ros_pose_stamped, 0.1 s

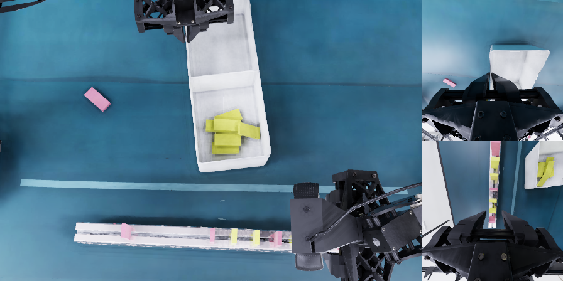R -114 -148 126, 0 30 -95, 100 0 0, 41. L 227 60 62, 0 0 -100, 12 -99 0, 2. Camera -167 6 798, 27 1 -96, 1 -100 -1
right_pose: {position: {x: -0.1136, y: -0.1479, z: 0.1259}, orientation: {x: -0.699, y: -0.699, z: -0.106, w: 0.108}}
right_gripper: {position: 0.0406}
left_pose: {position: {x: 0.2274, y: 0.0601, z: 0.0618}, orientation: {x: -0.998, y: -0.061, z: -0.002, w: 0.002}}
left_gripper: {position: 0.0020}

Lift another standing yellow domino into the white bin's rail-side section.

right_pose: {position: {x: -0.1173, y: -0.1491, z: 0.0946}, orientation: {x: -0.697, y: -0.703, z: -0.102, w: 0.097}}
right_gripper: {position: 0.0413}
left_pose: {position: {x: 0.2257, y: 0.0610, z: 0.0608}, orientation: {x: -0.998, y: -0.062, z: -0.002, w: 0.002}}
left_gripper: {position: 0.0000}
